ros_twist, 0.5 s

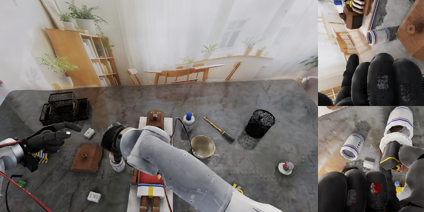R 403 138 122, -16 23 -96, -86 -51 2, 23, tips -12 -136 214, -1 -157 197, -6 -114 116, 1 -118 100, 4 -112 83. L 434 271 172, 9 -99 8, 72 1 -69, 58, tips -35 130 201, -24 201 194, -14 134 98, -5 130 90, 3 129 80. Camera 98 -12 714, 66 -1 -75, -1 -100 0

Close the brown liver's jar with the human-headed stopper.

right_twist: {linear: {x: 0.000, y: 0.002, z: -0.011}, angular: {x: -0.03, y: 0.00, z: 0.00}}
right_gripper: {position: 0.000}
right_thumb: {thumb_x: 0.000, thumb_y: 0.000, thumb_z: 0.000}
right_index: {index_x: 0.000, index_y: 0.000, index_z: 0.000}
right_middle: {middle_x: 0.000, middle_y: 0.000, middle_z: 0.000}
right_ring: {ring_x: 0.000, ring_y: 0.000, ring_z: 0.000}
right_little: {little_x: 0.000, little_y: 0.000, little_z: 0.000}
left_twist: {linear: {x: 0.000, y: 0.002, z: 0.000}, angular: {x: 0.01, y: 0.00, z: 0.00}}
left_gripper: {position: 0.060}
left_thumb: {thumb_x: 0.000, thumb_y: 0.000, thumb_z: 0.000}
left_index: {index_x: 0.000, index_y: 0.000, index_z: 0.000}
left_middle: {middle_x: 0.000, middle_y: 0.000, middle_z: 0.000}
left_ring: {ring_x: 0.000, ring_y: 0.000, ring_z: 0.000}
left_little: {little_x: 0.000, little_y: 0.000, little_z: 0.000}
